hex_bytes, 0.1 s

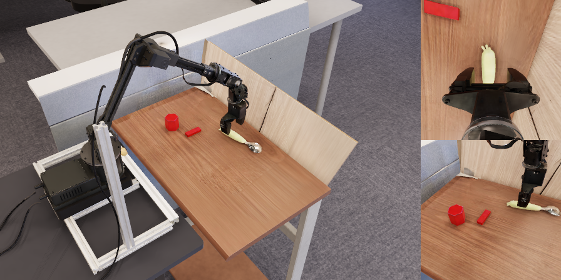R 61 759 912, 1 100 2, 68 -2 73, 51. Camera 798, -1 67 75, 100 1 0

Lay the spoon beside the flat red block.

8027FF804800800800000
